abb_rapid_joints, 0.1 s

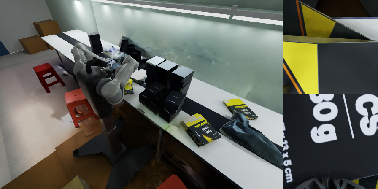R joints -162 109 136 -80 123 31 -2, 332 208 62, 7 29 -96, 98 -20 1, 0. L joints -42 -26 88 -89 64 -42 26, 328 358 59, 0 -43 -90, 0 90 -43, 80. Camera -295 -755 974, 52 52 -67, 69 -72 -1
T_ROB_R: MoveAbsJ [-162.0,109.1,136.1,-79.7,123.2,30.6,-2.1], vmax, fine, tool0;
T_ROB_R: g_MoveTo 0.0;
T_ROB_L: MoveAbsJ [-41.7,-26.3,88.4,-88.9,64.3,-42.4,26.1], vmax, fine, tool0;
T_ROB_L: g_MoveTo 79.6;

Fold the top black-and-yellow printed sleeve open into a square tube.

T_ROB_R: MoveAbsJ [-162.0,109.6,137.5,-78.7,123.5,33.3,-2.2], vmax, fine, tool0;
T_ROB_L: MoveAbsJ [-36.0,-26.6,87.1,-82.5,68.3,-40.6,39.2], vmax, fine, tool0;
